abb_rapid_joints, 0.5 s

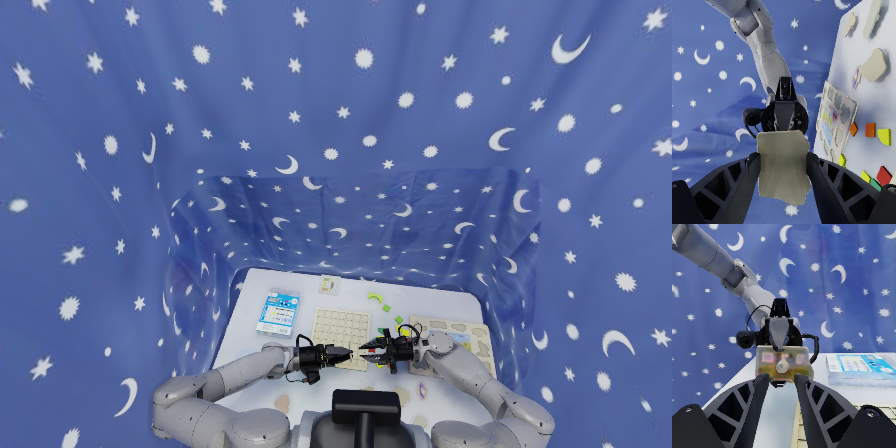R joints -60 -34 27 -91 59 -22 62, 298 -35 155, -12 99 0, 99 12 -8, 25. L joints 51 -26 -4 -103 52 -30 38, 294 16 159, 12 -99 1, -9 -2 -100, 34. Camera -58 62 1242, 64 2 -77, 5 -100 2
T_ROB_R: MoveAbsJ [-60.3,-34.0,27.0,-91.0,58.6,-21.7,62.3], vmax, fine, tool0;
T_ROB_R: g_MoveTo 24.6;
T_ROB_L: MoveAbsJ [51.2,-25.9,-4.0,-103.2,52.0,-29.8,38.0], vmax, fine, tool0;
T_ROB_L: g_MoveTo 33.9;

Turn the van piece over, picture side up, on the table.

T_ROB_R: MoveAbsJ [-59.8,-34.7,27.0,-91.9,57.7,-20.2,61.0], vmax, fine, tool0;
T_ROB_R: g_MoveTo 25.9;
T_ROB_L: MoveAbsJ [51.2,-26.0,-4.1,-103.2,52.1,-29.9,38.0], vmax, fine, tool0;
T_ROB_L: g_MoveTo 27.1;
